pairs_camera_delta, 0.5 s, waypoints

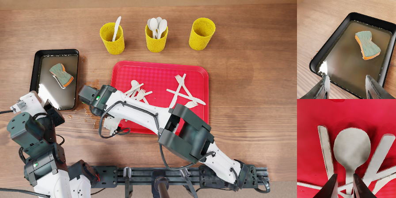R -85 30 783, 17 2 98, -90 -41 17, 18. L -345 23 652, -41 -56 72, 87 -47 14, 42. Camera 790, -1 -29 -96

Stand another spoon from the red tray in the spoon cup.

R: position x=+2 y=+0 z=+18 rotation rx=+1.4 ry=+0.4 rz=+0.9 grip=-1 | L: position x=+0 y=+0 z=+0 grip=-1
